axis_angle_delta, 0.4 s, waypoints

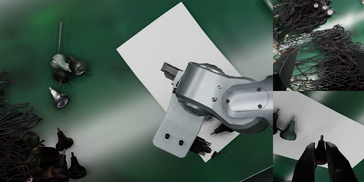R 207 -160 55, 7 -7 -100, 70 71 0, 13. L 221 288 191, 77 -29 -57, -34 -94 2, 82. Camera 150 -43 717, 13 -6 -99, -30 -95 2

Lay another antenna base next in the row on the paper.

right position: -0.8 -1.5 -0.8; rotation: 0.03 0.03 -1.00 19.6; gripper: 0.0
left position: 0.0 0.0 0.0; rotation: 0.84 -0.42 0.34 0.1
